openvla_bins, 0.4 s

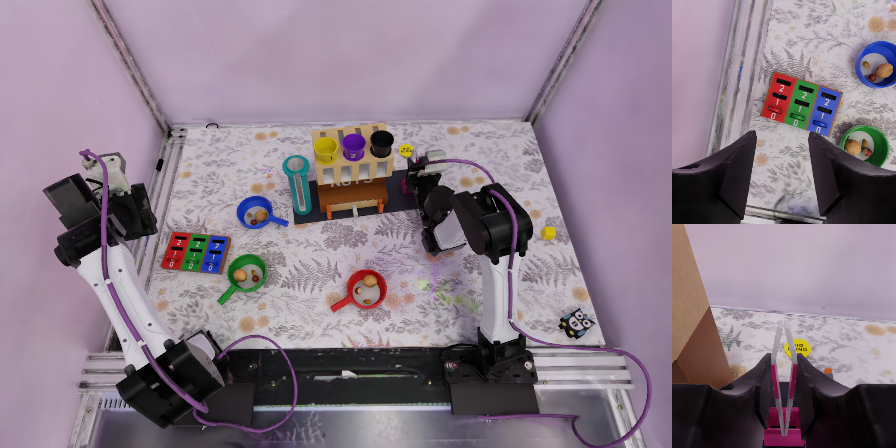R 207 -169 1072, -15 -92 37, 99 -14 4, 21. L -406 -8 832, -13 -31 94, 98 -17 8, 46. Camera 967, -2 -50 -86

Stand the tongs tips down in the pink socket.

128 128 128 128 128 128 25 128 128 128 128 128 128 136
